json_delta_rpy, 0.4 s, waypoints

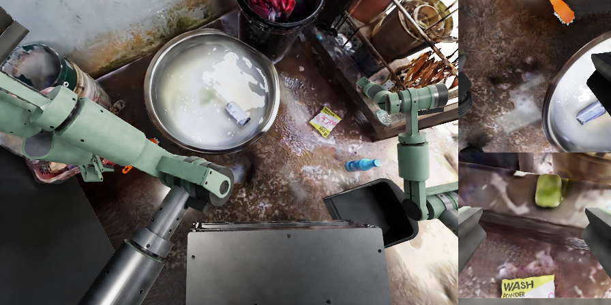R 680 -423 215, 49 -50 -72, -72 -69 -1, 68. L 397 452 401, -2 -3 -100, 100 3 -2, 75. Camera 312 200 896, 17 -8 -98, 0 -100 8

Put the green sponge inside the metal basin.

{"right": {"position": {"x": 8.1, "y": -30.0, "z": -23.8}, "rotation": {"roll": -0.1, "pitch": 0.1, "yaw": -0.6}, "grip": 0.92}, "left": {"position": {"x": 0.0, "y": 0.1, "z": 0.0}, "rotation": {"roll": 0.1, "pitch": -0.1, "yaw": -0.1}}}
